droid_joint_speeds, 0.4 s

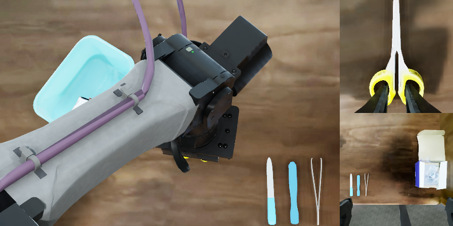R joints 15 75 92 -80 8 13, 275 -260 309, 46 -2 -89, -1 -100 2, 90. L joints -42 131 99 -57 0 -33, 323 21 13, 0 0 -100, -15 -99 0, 17. Camera 148 -2 700, 30 8 -95, 2 -100 -8

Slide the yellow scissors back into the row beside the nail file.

[0.00, 0.00, 0.00, 0.00, 0.00, 0.00, 0.00, 0.00, 0.01, 0.12, -0.12, -0.01, 0.00, 0.86]
